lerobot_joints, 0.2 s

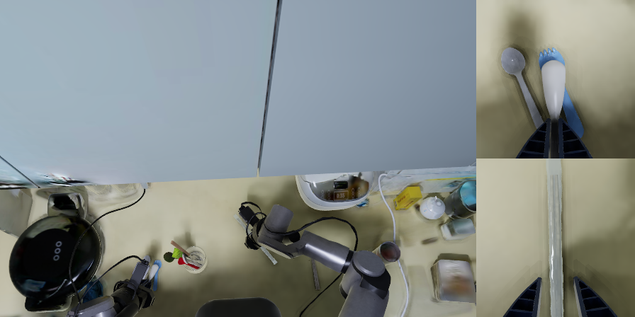R joints -54 -45 58 -96 125 -72 113, 406 -113 29, 21 15 -97, 59 -81 0, 28. L joints -6 89 -52 -135 13 39 31, 268 267 40, 46 -20 -87, -40 -92 0, 7. Camera 70 -25 1315, 46 -3 -89, -6 -100 0
{"right_j1.pos": -54.2, "right_j2.pos": -44.5, "right_j3.pos": 58.1, "right_j4.pos": -96.2, "right_j5.pos": 124.7, "right_j6.pos": -72.2, "right_j7.pos": 113.2, "right_grip.pos": 28, "left_j1.pos": -6.5, "left_j2.pos": 88.6, "left_j3.pos": -52.0, "left_j4.pos": -135.5, "left_j5.pos": 13.2, "left_j6.pos": 39.0, "left_j7.pos": 30.9, "left_grip.pos": 7}

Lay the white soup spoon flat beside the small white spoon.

{"right_j1.pos": -54.2, "right_j2.pos": -44.5, "right_j3.pos": 58.1, "right_j4.pos": -96.2, "right_j5.pos": 124.7, "right_j6.pos": -72.2, "right_j7.pos": 113.2, "right_grip.pos": 28, "left_j1.pos": -7.4, "left_j2.pos": 87.1, "left_j3.pos": -49.5, "left_j4.pos": -133.1, "left_j5.pos": 15.9, "left_j6.pos": 42.5, "left_j7.pos": 25.9, "left_grip.pos": 0}
